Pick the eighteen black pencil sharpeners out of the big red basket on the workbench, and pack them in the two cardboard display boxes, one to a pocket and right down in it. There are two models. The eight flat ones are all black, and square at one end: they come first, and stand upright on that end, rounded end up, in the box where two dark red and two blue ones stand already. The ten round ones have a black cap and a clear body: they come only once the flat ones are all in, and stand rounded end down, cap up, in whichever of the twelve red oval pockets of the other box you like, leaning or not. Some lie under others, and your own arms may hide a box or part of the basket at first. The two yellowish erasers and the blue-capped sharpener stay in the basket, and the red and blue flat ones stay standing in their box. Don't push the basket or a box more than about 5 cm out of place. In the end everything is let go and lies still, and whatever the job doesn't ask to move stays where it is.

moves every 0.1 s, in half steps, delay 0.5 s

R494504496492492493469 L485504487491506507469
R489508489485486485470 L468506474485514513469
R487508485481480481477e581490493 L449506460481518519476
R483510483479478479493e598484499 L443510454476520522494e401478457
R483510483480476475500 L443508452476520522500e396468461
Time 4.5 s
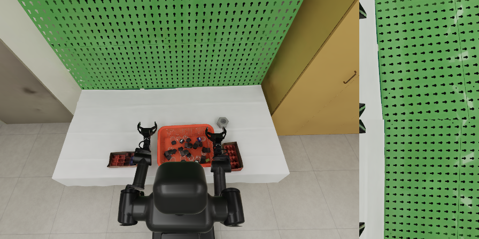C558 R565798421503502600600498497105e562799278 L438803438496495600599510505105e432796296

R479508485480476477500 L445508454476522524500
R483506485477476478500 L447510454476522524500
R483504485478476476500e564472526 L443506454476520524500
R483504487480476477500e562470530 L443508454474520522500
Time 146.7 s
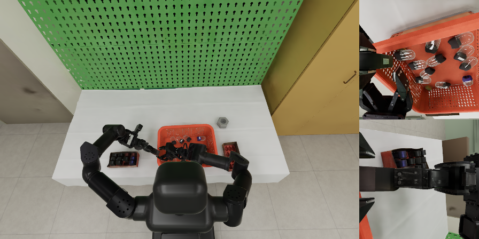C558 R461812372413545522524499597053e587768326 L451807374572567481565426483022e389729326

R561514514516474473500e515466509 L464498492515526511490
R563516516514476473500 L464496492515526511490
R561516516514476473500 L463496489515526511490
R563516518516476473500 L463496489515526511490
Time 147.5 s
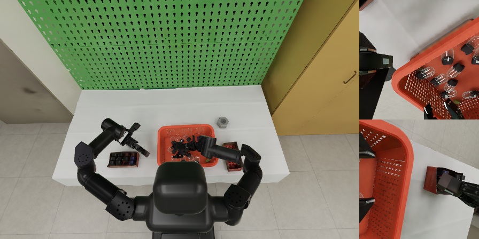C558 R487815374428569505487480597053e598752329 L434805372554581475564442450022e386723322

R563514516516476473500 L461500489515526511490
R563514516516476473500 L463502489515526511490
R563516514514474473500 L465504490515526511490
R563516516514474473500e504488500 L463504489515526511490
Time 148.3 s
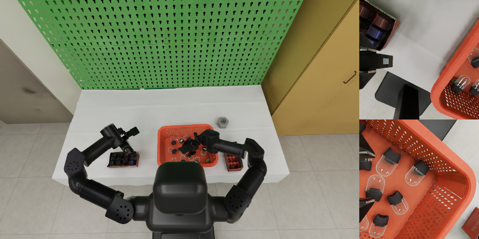C558 R511822378459591500445475579053e601740332 L418806369529593478546467418022e379720311

R565514514514476473500 L463506489515526511490
R565514514514476473500 L463506487515526511490
R563516514514474473500 L465510488513526509490
R559518512512476475500 L467512488513522509490
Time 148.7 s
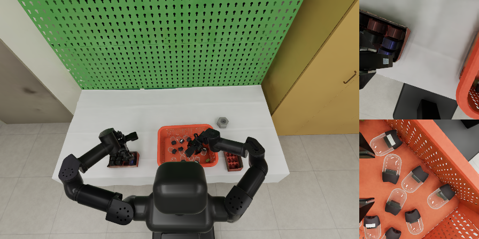C558 R523825381476597504426480565053e601737333 L410807367517597485532480407022e375721303

R540514509507486482500 L479508491508514505490
R522520505505494490500 L490516493504506502490
R514526505502496494500 L494522500504504502490
R514530503500496494500 L494524496
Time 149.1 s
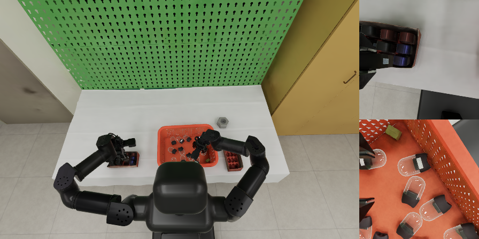C558 R536828384494599511413489548053e602734333 L401808365506600493514493401022e372724294

R512526501500496496500e496518500 L494520496500504500490
R508522501500496496500e498518498 L494518500
R508518501 L494516500502502502490
R506514502502498498500 L496514500
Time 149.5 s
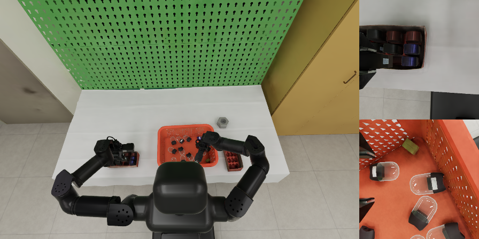C558 R542831385503599516408496539053e601733333 L398811364502600499504499400022e371728288

R506514502 L498514498
R506518500500498498500 L498514498500502500490
R506514500 L496510498
R504506500 L498504500
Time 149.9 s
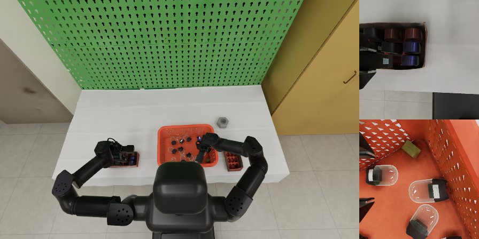C558 R545836386505598517407499537053e600736333 L397815364501600500502500400022e371728288

R502502500
R502502500
hold
hold
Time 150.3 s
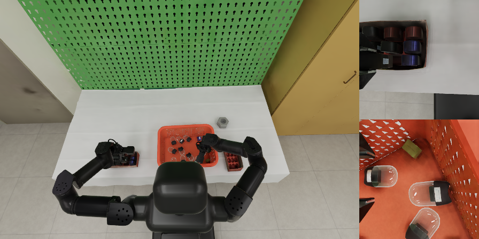C558 R545838386506598518407499536053e600737333 L396817363501600500501500400022e371728288

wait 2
R500508500 L498506500
R502512500 L498512502500500502490
R502516500 L498514500
R502516502 L500514500
R500516500 L500514500
R502514500 L500514498
R502514502 L500514498
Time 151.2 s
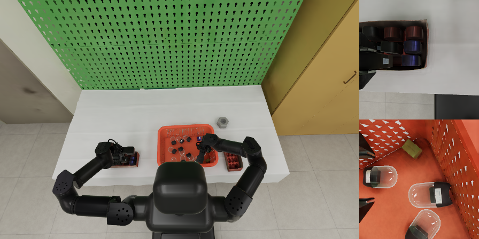C558 R546840387506598518407499535053e599738334 L396818364500600501501501400022e371728289

R502514502 L500514498
R502516500 L500514500
R502516500 L500514500
R502514502 L498514500
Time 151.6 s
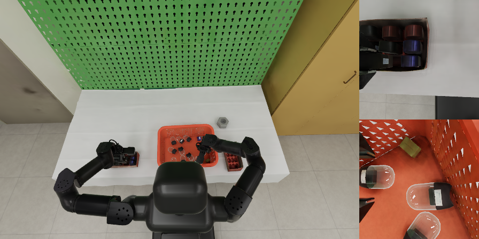C558 R546843387506598518406499535053e598739334 L396821364500600501501501400022e371728291

R500514502 L500514500
R502514502 L500514500
R502516500 L500514500
R502516502 L498514500
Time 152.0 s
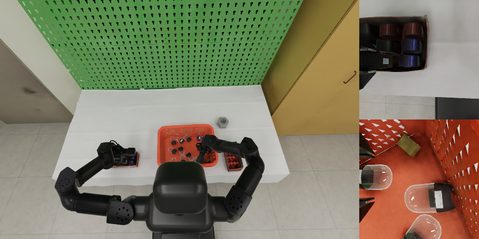C558 R546845387506598518407499535053e597740334 L396823364500600501501501400022e371728292

R500516500 L500514500
R502514500 L500514500
R502514502500498500500 L500514500
R502510502 L500508498
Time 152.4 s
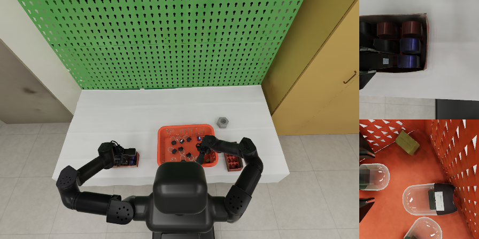C558 R546848388506598518407499535053e596742335 L396826364500600501501501400022e372727294

hold
hold
hold
hold
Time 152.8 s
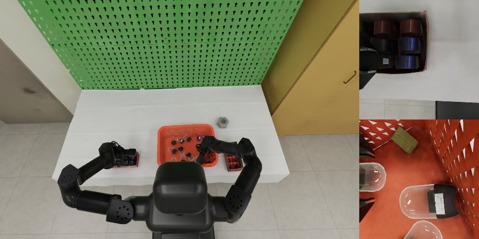C558 R547851388506598518406499535053e595743335 L396829365500600501501501400022e372727295

L500506498
L500510498502500500490
L500512498
L500512498
L500512498
L498512500
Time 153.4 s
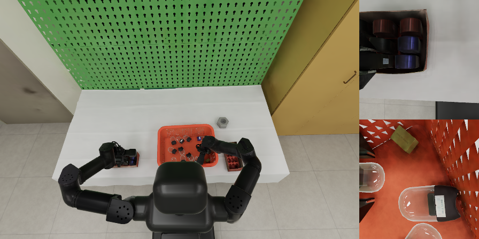C558 R547852388506598518406499535053e594744335 L396829364500600500501500400022e372727296

L498508500
hold
hold
hold
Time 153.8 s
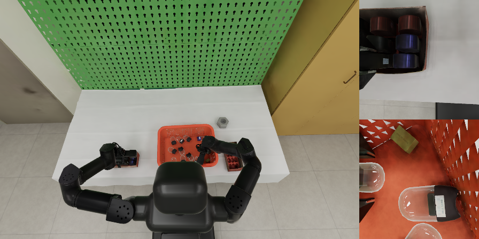C558 R547852388506598518406499535053e594744335 L396832364500600501501501400022e372728296

R500500500500500500460 L500500500500500500533
R500500500500500500460 L500500500500500500533
R500500500500500500460 L500500500500500500528
R500500500500500500461 L500500500500500500510
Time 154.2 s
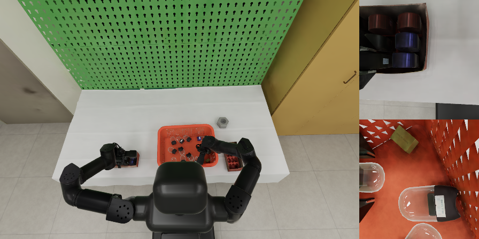C558 R547852388506598518406499535053e594744335 L396833364499600501501501400022e373728297

R500500500500500500461
R500500500500500500461
hold
hold
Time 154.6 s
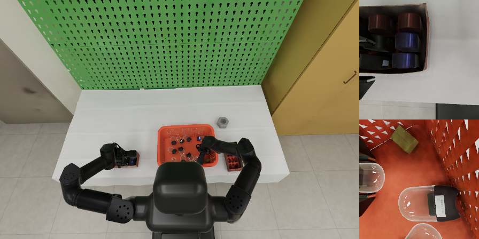C558 R547852388506598518406499535040e594744335 L396833364499600501501501400048e373728297

L500496500
L500492500
R492480499500508500490 L500486500
R484462501500518500490 L502484500
R471468510502528500490 L502480502
R465486516502536500490 L502478502
R459498509500538502490 L500476504
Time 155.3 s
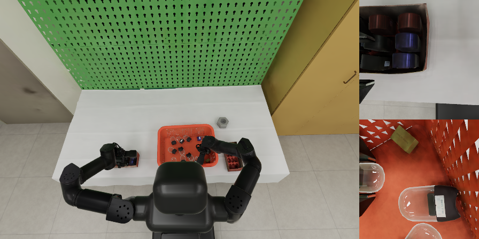C558 R547852388506598518406499535040e594744335 L396833364499600501501501400053e373728297

R459500509500538502490 L502476504
R463498512500540502490 L502476504
R461498509500538502490 L502476502
R463500512500538502490 L500476502
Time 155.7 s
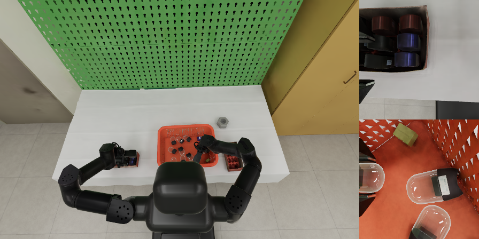C558 R544847389510598517413500549040e594744336 L396830364499600501501501400053e372728295

R463500512500540502490 L500476502
R463500512500540502490 L502476502
R461500509500538500490 L502476502
R461500509500538500490 L502476502
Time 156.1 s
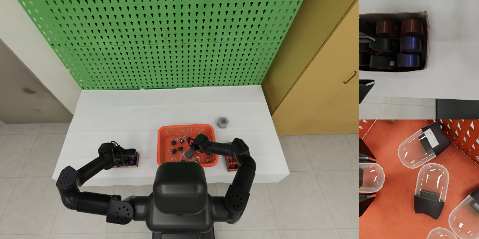C558 R537847391514598514430500571040e587748337 L396826364499600501501501400053e372728293

R461498509500540502490 L500476504
R465498510500538502490 L502478504
R467500510500534502490 L502480502
R476500506500524502490e456520495 L502484500
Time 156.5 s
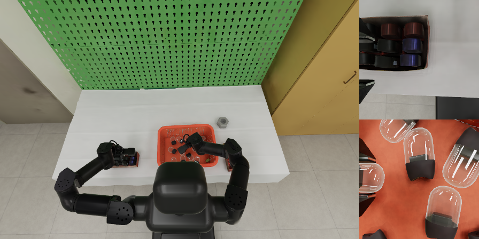C558 R531847394517598510453499588040e577753339 L396822364499600501501501400053e371728291

R484504503498516500490 L500488502
R488512501498514500490 L500490502
R488512503500512502490 L500490502
R490510503500512502490 L500490500
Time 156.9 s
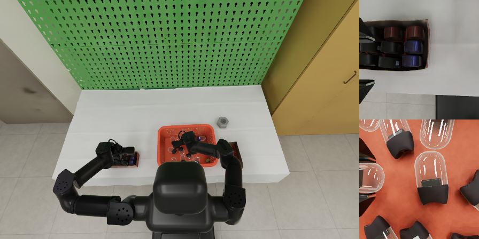C558 R524847396519598505478499598040e566756340 L396818364499600501501501400053e371728289

R492510501500512500490 L502490502
R490510501500512500490 L502490502
R492506499500506502490 L502492500
L500496500
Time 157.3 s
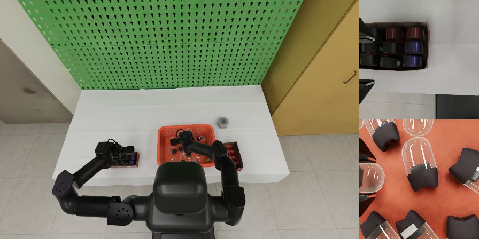C558 R521849397519598503489499599040e558759339 L396816364499600501501501400053e371728288

hold
hold
hold
R500500500500502500514
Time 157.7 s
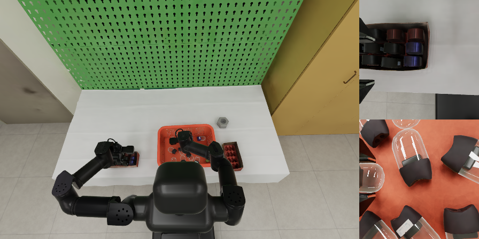C558 R519851398519598502496499600040e554761338 L396815364499600501501501400053e370729288

R500500500500502500514
R500500500500500500513
R500500500500500500505
hold
hold
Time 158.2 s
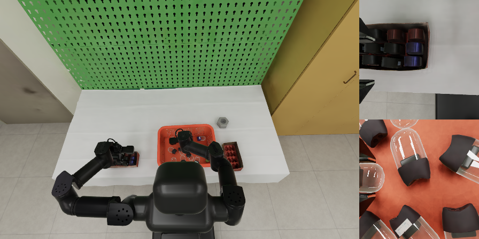C558 R519851398519598501497499600040e554761338 L396814364499600501501501400053e370729287

hold
hold
R496468502500502502500
R490434503502506504500
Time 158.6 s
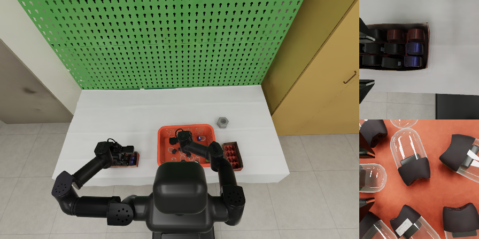C558 R519851398519598501497499600053e554761338 L396814364499600501501501400053e370729287

R491430517505514512500
R496448526509522521500
R504468524508528523500
R505480520506528524500
R505488518506528524500
R507488518506530524500
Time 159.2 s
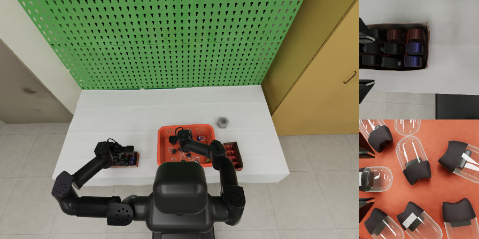C558 R518844398516599501501499600053e557759339 L396814364499600501501501400053e370729287

R505488516504528524500
R505486518506528524500
R507486520507528522500
R505488518506528524500
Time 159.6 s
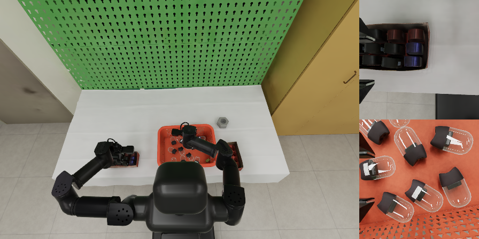C558 R518837403501600506520494598053e563759339 L396814364499600501501501400053e370729287

R505490518506528524500
R505492518504528524500
R501508512503520516500
R495520508501510510500
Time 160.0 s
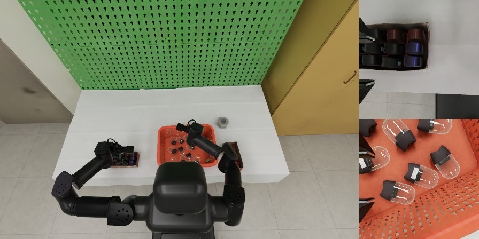C558 R519834407487598512540494591053e568763336 L396814364499600501501501400053e370729287

R494524502500504506500
R498520504500504504500
R498516504
R498516502500504502500e504498502
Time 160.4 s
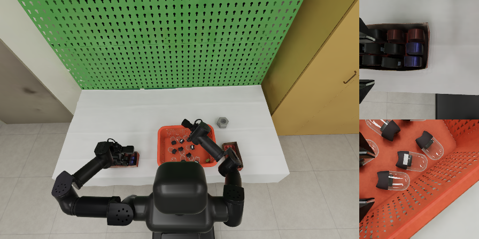C558 R521832412475595521557497582053e570768332 L396814364499600501501501400053e370729287

R498514504502504502500e504498502
R502512506502502502500
R500510504
R500506500
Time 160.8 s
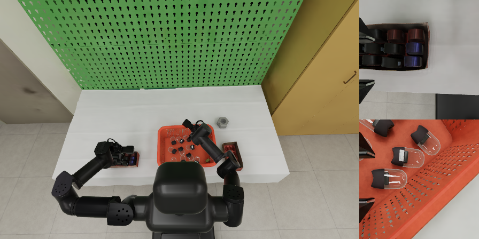C558 R520836413472593522561499580053e568771330 L396814364499600501501501400053e370729287

hold
hold
hold
R498506502
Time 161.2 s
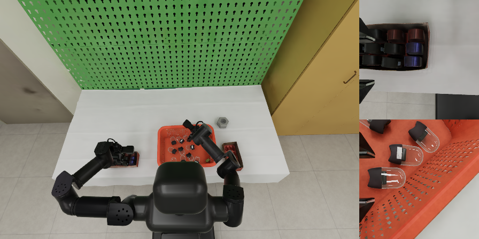C558 R520839414471593524562499578053e568771330 L396814364499600501501501400053e370729287

R496510502
R496514502
R496514504
R496514504
R496514504
R496514504
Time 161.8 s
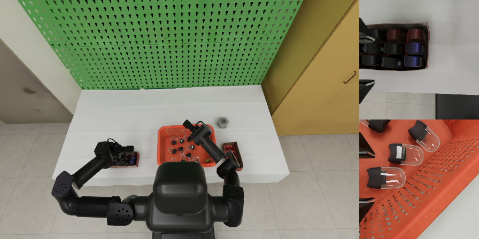C558 R520840414471593524562500578053e568771330 L396814364499600501501501400053e370729287

R496514504e499490508
R496512504e501488510
R502510506
R500512506
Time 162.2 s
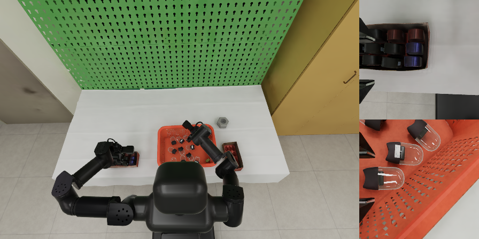C558 R518843414471593523562500578053e566771330 L396814364499600501501501400053e370729287

R496514504
R496512504
R498512504
R498514504
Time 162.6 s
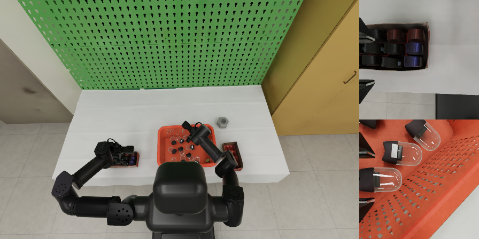C558 R517845415471593524562500578053e565770331 L396814364499600501501501400053e370729287

R496514504
R496512504e495488510
R496512504e495486510
R504506506
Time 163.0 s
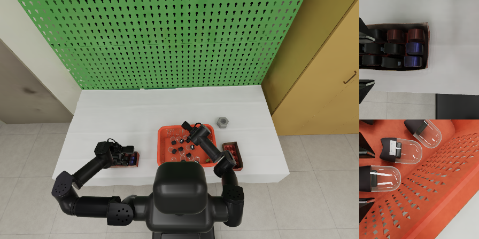C558 R517848416471593523563500578053e563770332 L396814364499600501501501400053e370729287

R504502502
hold
hold
hold
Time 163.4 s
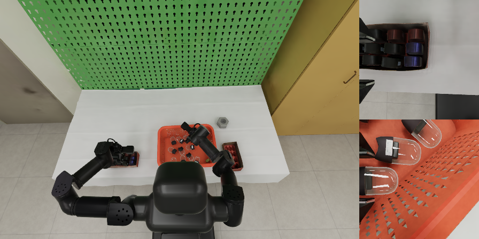C558 R515851416470593523563500578053e561769333 L396814364499600501501501400053e370729287

hold
R500500500500498500460
R500500500500498500460
R502500502500500500460
R502500500500500500461
R500500500500500500461
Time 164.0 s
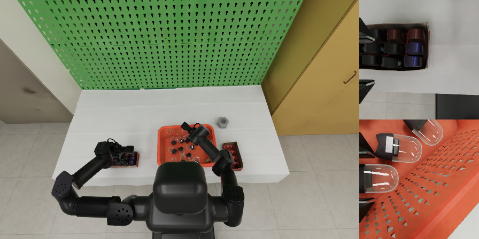C558 R516851417471593524562500578053e561768333 L396814364499600501501501400053e370729287

R500500500500500500461
L520496505496490496500
L542490509491478491500
R502472494 L553486518489476491500
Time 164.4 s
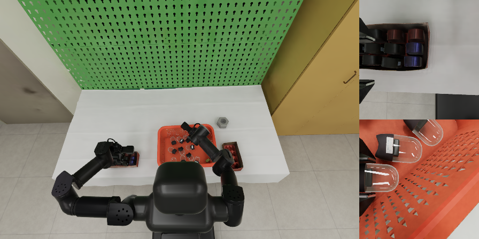C558 R516851417471593523562500578040e561768333 L396814364499600501501501400053e370728288

R505442490 L555486518488474493500
R502444496 L535492514492482495500
R485452485501508512490 L539490515492480495500
R468454468499514522490 L549490513488470493500
R474468472497510518490e525514484 L539490515492482495500
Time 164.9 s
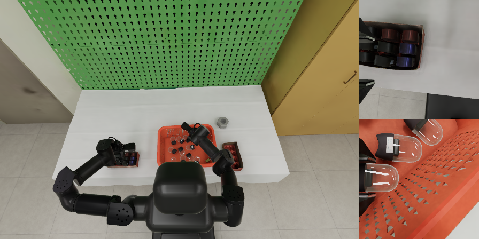C558 R516850416471593523562500578040e562768333 L401813365505600497512496401053e371726293

R470478470497512518490e517518481 L539492515492482493500
R464476466497516522490 L551492513487470491500
R453474455496518528490 L561486520487468491500
R451476453494520528490 L563486522487468491500
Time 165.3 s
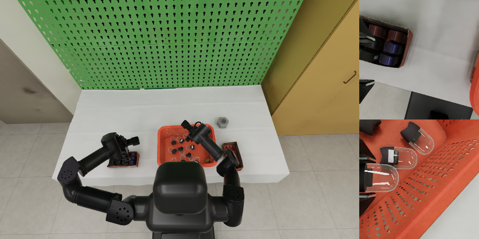C558 R514840413468591524565503576040e568769332 L411811367511599490529488405053e375722303

R449476452494520528490 L561488520487466489500
R449476454496518528490e488546447 L563488520487466489500e529518544
R451476453496518528490e490542445 L561490518485466489500
R455476455496520528490 L565490518485466489500
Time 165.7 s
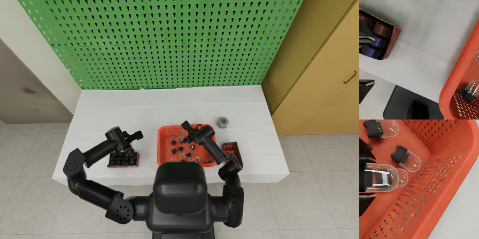C558 R508834407458587527571514569040e570775326 L421808369520597485545478413053e379720312

R451476455494520528490 L563490518485466489500
R451478453494518528490 L563488520485466489500
R453474455496518528490e480532435 L561490520485466489500
R453474455496520528490e488528433 L561490520487466489500
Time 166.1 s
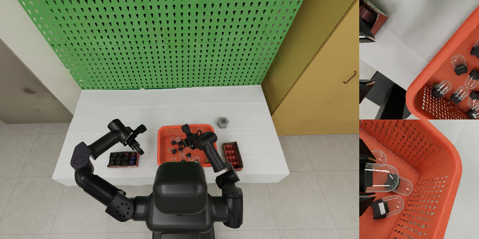C558 R498829398446578531576529558040e567785316 L434805373531593482562466430053e385721321

R455480453494518528490 L559492518485466491500e521492519
R453478451494518528490 L559494518485466491500e519486517
R453476453494520528490 L549512513490476495500
R455478455494516524490 L544528505494484498500
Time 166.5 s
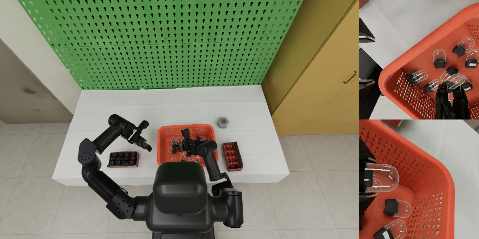C558 R488824390437568537576545547040e560792303 L447802376544588482574453451053e391724328

R466488464497510516490e511506461 L532526496494490500500
R476490474499508512490 L523528490
R481492479499506510490 L518530493
R481492479497506510490 L519530489
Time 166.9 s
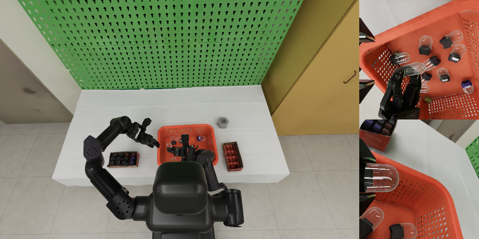C558 R479818382431556545572560535040e557797290 L461800380555582485578443474053e395724331

R483492485497504508490e524500494 L515526491
R487494487500504506490e536500502 L513520493
R491498489500502504490 L510518495
R489496487 L510516495
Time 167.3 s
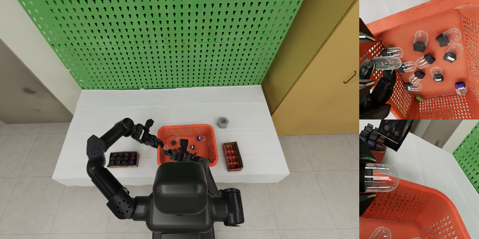C558 R473815376429549550567569528040e557799281 L467804380557581487579442481053e396726332

R491494489500502504490e524498504 L508516495
R489492491500504506490e532498506 L509516493
R493498491 L506514494
R494498494 L504510494
